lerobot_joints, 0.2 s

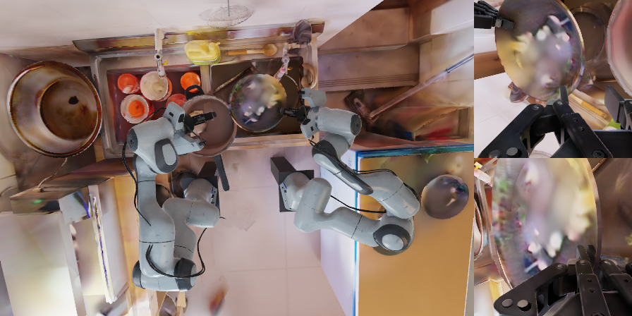R joints 66 -61 -66 -153 -22 138 -147, 423 -150 313, 18 64 -74, -15 -73 -67, 6. L joints -15 -33 15 -140 -36 116 -3, 421 143 418, 15 -64 -76, -18 73 -65, 43. Camera 453 31 1525, -18 1 -98, -7 -100 0
{"right_j1.pos": 66.4, "right_j2.pos": -61.4, "right_j3.pos": -65.6, "right_j4.pos": -153.1, "right_j5.pos": -22.1, "right_j6.pos": 137.5, "right_j7.pos": -146.6, "right_grip.pos": 7, "left_j1.pos": -15.1, "left_j2.pos": -32.8, "left_j3.pos": 15.0, "left_j4.pos": -140.0, "left_j5.pos": -36.1, "left_j6.pos": 115.6, "left_j7.pos": -2.9, "left_grip.pos": 49}

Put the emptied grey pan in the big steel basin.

{"right_j1.pos": 61.5, "right_j2.pos": -68.7, "right_j3.pos": -67.8, "right_j4.pos": -160.8, "right_j5.pos": -25.7, "right_j6.pos": 145.7, "right_j7.pos": -146.4, "right_grip.pos": 0, "left_j1.pos": -17.6, "left_j2.pos": -32.1, "left_j3.pos": 14.3, "left_j4.pos": -139.8, "left_j5.pos": -39.0, "left_j6.pos": 116.5, "left_j7.pos": -1.4, "left_grip.pos": 50}
